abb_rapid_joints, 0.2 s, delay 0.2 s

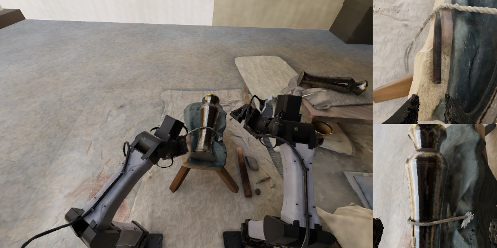R joints -11 78 103 -65 -36 30, 340 -189 399, 72 47 -51, -6 -70 -71, 93. L joints -34 79 91 -66 -2 -46, 283 46 293, 51 -30 -81, 9 -91 40, 25. Camera -115 28 870, 68 -1 -73, -2 -100 0
T_ROB_R: MoveAbsJ [-10.7,78.3,103.3,-64.6,-36.4,29.9], vmax, fine, tool0;
T_ROB_R: g_MoveTo 92.9;
T_ROB_L: MoveAbsJ [-34.4,78.7,91.4,-66.2,-2.4,-45.7], vmax, fine, tool0;
T_ROB_L: g_MoveTo 24.8;

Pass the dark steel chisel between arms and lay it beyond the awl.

T_ROB_R: MoveAbsJ [-11.2,75.7,105.5,-71.0,-37.7,27.7], vmax, fine, tool0;
T_ROB_R: g_MoveTo 94.0;
T_ROB_L: g_MoveTo 24.1;
